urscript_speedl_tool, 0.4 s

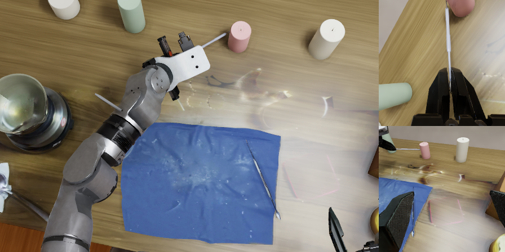R 277 792 54, -19 29 94, 98 6 18, 82. L -10 895 365, 36 71 61, 42 46 -78, 2. Camera 973, 0 97 24, 100 0 0

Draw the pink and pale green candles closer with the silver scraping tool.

speedl(in_tool([0.000, 0.000, 0.000, 0.00, 0.00, 0.00]), a=5) # right
rq_move(0) # right
speedl(in_tool([0.030, 0.041, -0.006, -0.18, 0.17, 0.25]), a=5) # left
rq_move(255) # left
